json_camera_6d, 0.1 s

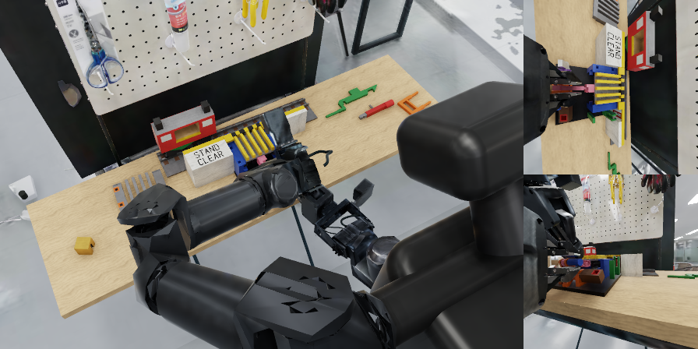R 62 11 1100, -66 -59 46, 3 60 80, 22. L 22 -14 1101, -28 -1 96, 89 -37 26, 16. Camera 1080, 0 -56 -83
{"right": {"position": [0.062, 0.011, 1.100], "rotation": [0.750, -0.540, 0.382, 0.025, 0.601, 0.799], "gripper": 0.022}, "left": {"position": [0.022, -0.014, 1.101], "rotation": [-0.353, -0.929, -0.112, 0.893, -0.370, 0.256], "gripper": 0.016}}

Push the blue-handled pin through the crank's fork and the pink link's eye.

{"right": {"position": [0.064, 0.015, 1.098], "rotation": [0.746, -0.543, 0.384, 0.027, 0.602, 0.798], "gripper": 0.022}, "left": {"position": [0.023, -0.014, 1.097], "rotation": [-0.352, -0.929, -0.112, 0.893, -0.370, 0.255], "gripper": 0.016}}
